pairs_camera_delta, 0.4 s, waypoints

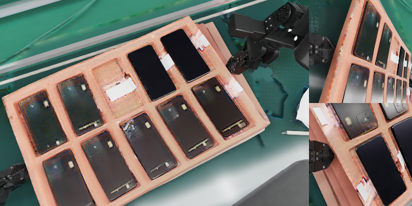R 212 -99 848, -38 34 86, 1 -93 37, 0. L -319 167 760, 54 -33 77, 74 62 -26, 0. Camera 839, 0 -38 -93

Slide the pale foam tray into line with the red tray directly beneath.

R: position x=+2 y=-6 z=-1 rotation rx=-1.0 ry=-1.8 rz=+0.3 | L: position x=+27 y=-40 z=+3 rotation rx=+2.4 ry=+2.3 rz=+2.5
